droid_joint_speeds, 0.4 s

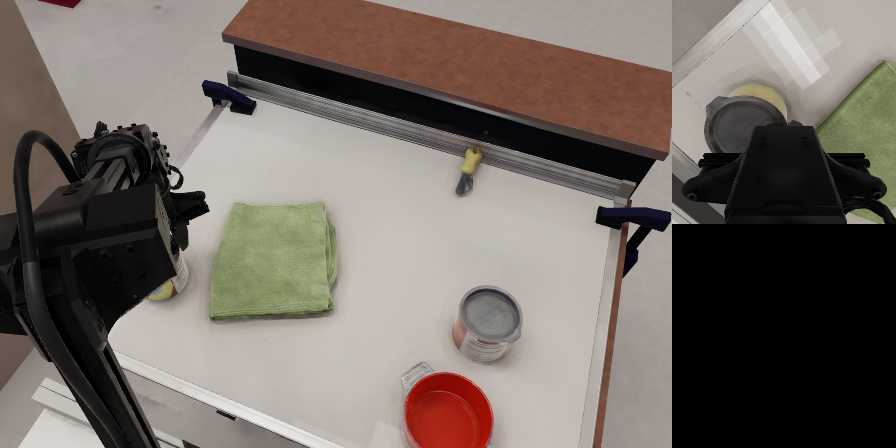R joints 36 18 17 2 55 -17, 269 191 62, 0 -1 -100, 78 -62 0, 8. Camera -4 -113 607, 54 20 -82, 35 -94 0

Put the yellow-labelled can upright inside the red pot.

[0.01, -0.16, -0.09, -0.01, 0.31, 0.03, 1.00]
